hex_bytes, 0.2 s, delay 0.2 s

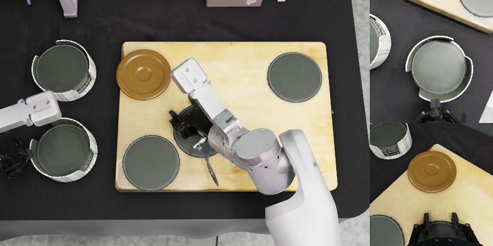R -14 837 282, -47 69 56, 77 0 64, 39. L -302 829 194, 24 97 10, 40 0 -91, 0. Camera 873, -2 96 29, 100 2 0

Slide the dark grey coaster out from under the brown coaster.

70B7D96F88008008006D1800800800800800800FFF
